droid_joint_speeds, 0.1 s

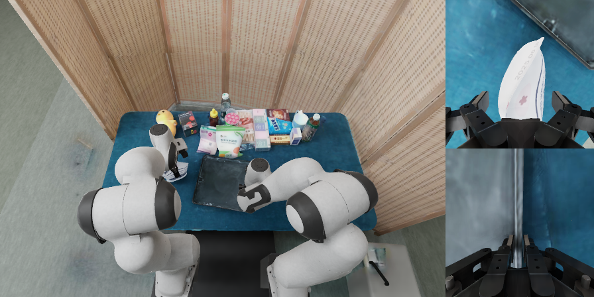R joints 16 6 11 -159 -3 165 -10, 335 -74 34, -1 0 -100, -10 -100 0, 12. L joints 9 -5 1 -153 0 146 23, 403 317 122, -3 -1 -100, -85 -53 3, 85. Camera -88 47 1193, 51 3 -86, 7 -100 1

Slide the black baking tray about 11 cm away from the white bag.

[-0.10, -0.03, -0.02, -0.07, 0.03, 0.07, -0.21, 1.00, 0.00, 0.00, 0.00, 0.00, 0.00, 0.00, 0.00, 0.00]
